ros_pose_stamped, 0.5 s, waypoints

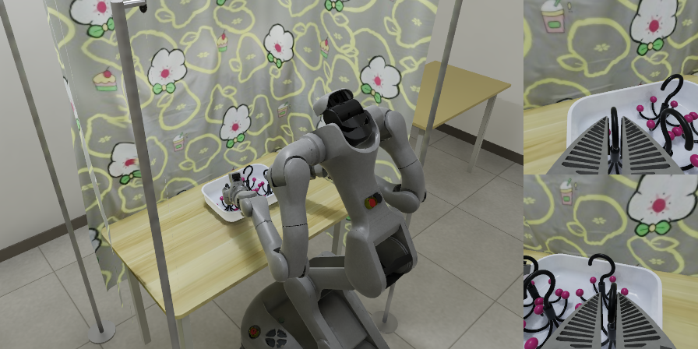R 449 -99 119, 85 29 -44, 31 -95 -1, 19. L 478 103 122, 83 -33 -44, -36 -93 1, 17. Camera -831 1020 1286, 63 -53 -56, -64 -76 0
right_pose: {position: {x: 0.4492, y: -0.0989, z: 0.1193}, orientation: {x: -0.840, y: -0.132, z: -0.519, w: 0.090}}
right_gripper: {position: 0.0194}
left_pose: {position: {x: 0.4776, y: 0.1030, z: 0.1217}, orientation: {x: 0.835, y: -0.155, z: 0.519, w: 0.101}}
left_gripper: {position: 0.0168}

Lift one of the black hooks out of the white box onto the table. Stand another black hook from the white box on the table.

right_pose: {position: {x: 0.4526, y: -0.1015, z: 0.1241}, orientation: {x: -0.837, y: -0.131, z: -0.524, w: 0.085}}
right_gripper: {position: 0.0000}
left_pose: {position: {x: 0.4794, y: 0.1042, z: 0.1253}, orientation: {x: 0.835, y: -0.154, z: 0.519, w: 0.097}}
left_gripper: {position: 0.0000}
